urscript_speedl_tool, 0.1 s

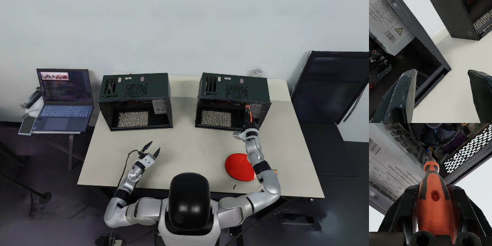R 312 807 606, 8 3 100, -72 -69 7, 22. L -135 923 500, 52 0 86, 70 57 -43, 45. Camera 1047, 1 82 57, 100 -1 0

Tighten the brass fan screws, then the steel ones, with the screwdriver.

speedl(in_tool([0.000, 0.000, 0.000, 0.00, 0.00, 0.00]), a=5) # right
rq_move(255) # right
speedl(in_tool([0.000, 0.000, 0.000, 0.00, 0.00, 0.00]), a=5) # left
rq_move(110) # left
